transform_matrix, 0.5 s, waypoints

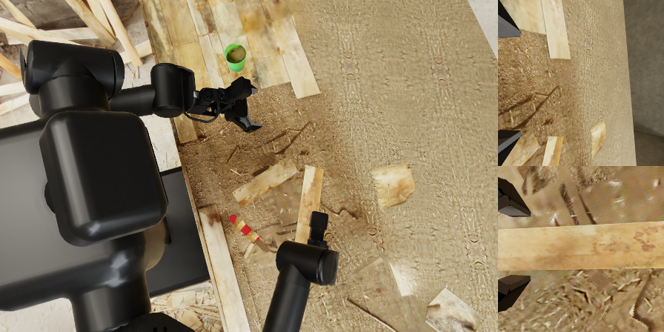R 362 -234 30, -1 -1 -100, 88 -48 0, 76. L 356 224 152, 80 -12 -58, -16 -99 -2, 107. Camera 218 -114 1064, 6 19 -98, 96 -28 0
right matrix: 0.478 0.878 -0.005 0.362 0.878 -0.478 -0.006 -0.234 -0.008 -0.002 -1.000 0.030; gripper: 0.076
left matrix: 0.572 -0.162 0.804 0.356 -0.109 -0.987 -0.122 0.224 0.813 -0.018 -0.582 0.152; gripper: 0.107

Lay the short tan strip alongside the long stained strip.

right matrix: 0.842 0.540 0.004 0.330 0.540 -0.842 -0.003 -0.047 0.001 0.005 -1.000 0.039; gripper: 0.077
